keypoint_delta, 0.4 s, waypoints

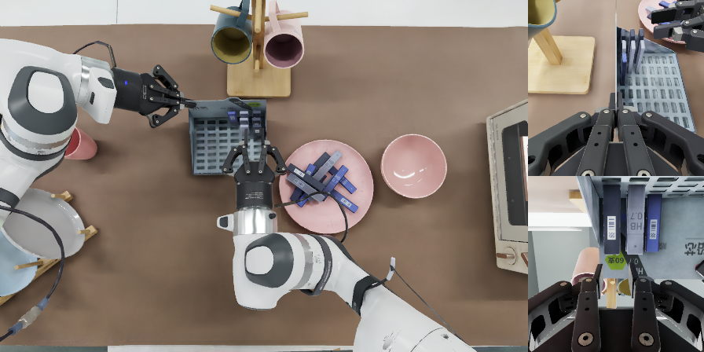R -20 731 176, -1 19 98, -100 0 -1, 32. L -160 724 243, 77 63 2, 2 0 -100, 3. Camera 854, 0 99 12, 100 0 0

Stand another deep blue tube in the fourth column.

R538431484491576471501564476 L498503501498502501498502492
